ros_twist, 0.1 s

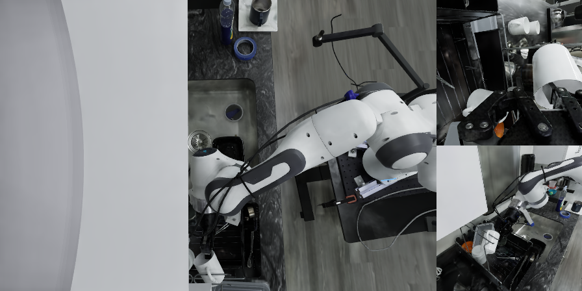R 735 199 271, 11 85 -51, 21 48 85, 35. Camera 667 31 1205, -1 -18 -98, -99 15 -1

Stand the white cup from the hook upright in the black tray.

twist: {linear: {x: -0.001, y: 0.004, z: -0.003}, angular: {x: 0.00, y: 0.00, z: 0.00}}
gripper: {position: 0.000}
